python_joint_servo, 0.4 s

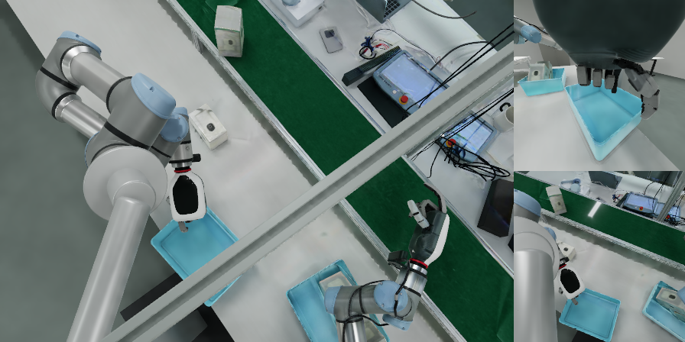R joints 45 -55 101 -206 -65 -6, 674 -37 377, 8 91 41, 82 17 -54, 96, tips 39 54 200, 47 167 207, 32 113 125, 3 132 142, -23 143 118. L joints -21 -71 -154 21 142 138, 43 321 175, -44 4 -90, 10 -99 -9, 88, tips -28 64 201, -35 167 209, -19 114 125, -3 124 104, 16 127 84. Camera 152 3 1516, 14 23 -96, 86 -51 0
right.servo_j([0.791, -0.962, 1.768, -3.597, -1.140, -0.110])
right.gripper.move(0.096)
right.move_thumb(0.039, 0.054, 0.200)
right.move_index(0.047, 0.167, 0.207)
right.move_middle(0.032, 0.113, 0.125)
right.move_ring(0.003, 0.132, 0.142)
right.move_little(-0.023, 0.143, 0.118)
left.servo_j([-0.359, -1.231, -2.696, 0.370, 2.471, 2.413])
left.gripper.move(0.088)
left.move_thumb(-0.028, 0.064, 0.201)
left.move_index(-0.035, 0.167, 0.209)
left.move_middle(-0.019, 0.114, 0.125)
left.move_ring(-0.003, 0.124, 0.104)
left.move_little(0.016, 0.127, 0.084)

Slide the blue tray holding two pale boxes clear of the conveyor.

right.servo_j([0.818, -0.953, 1.785, -3.625, -1.196, -0.059])
left.servo_j([-0.463, -1.580, -2.685, 0.697, 2.659, 2.323])
left.gripper.move(0.096)
left.move_thumb(-0.028, 0.065, 0.201)
